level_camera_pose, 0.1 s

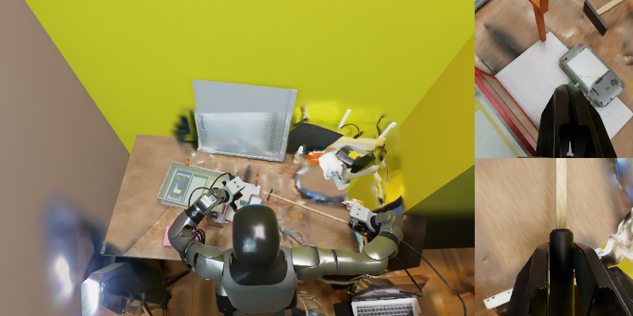R 410 1057 314, -39 90 19, 44 1 90, 18. L -12 1064 441, 58 74 35, 54 -2 -84, 0. Camera 1156, -2 87 50, 100 2 0
R603764329461590519544501590018 L497766360558574535554498416000

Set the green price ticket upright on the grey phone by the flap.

R603764329461590519545501590000 L501766360562574527539501408000
